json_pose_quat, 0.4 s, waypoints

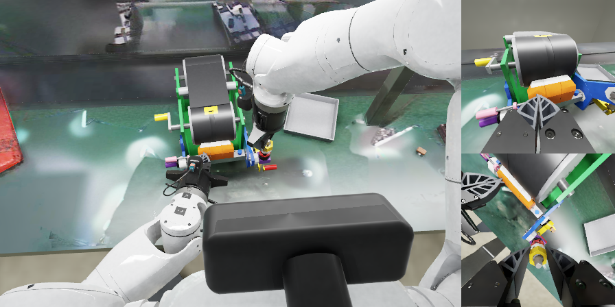R 420 -63 207, -2 2 -100, 79 -61 -3, 27. L 431 95 135, 89 -16 -42, -18 -98 -1, 0. Camera 11 48 872, 50 -3 -87, -5 -100 0
{"right": {"position": [0.420, -0.063, 0.207], "rotation": [0.013, -0.897, -0.442, 0.007], "gripper": 0.027}, "left": {"position": [0.431, 0.095, 0.135], "rotation": [0.046, 0.839, -0.076, 0.536], "gripper": 0.000}}

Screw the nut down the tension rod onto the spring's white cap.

{"right": {"position": [0.420, -0.063, 0.206], "rotation": [0.014, -0.898, -0.441, 0.008], "gripper": 0.044}, "left": {"rotation": [0.051, 0.839, -0.078, 0.537]}}
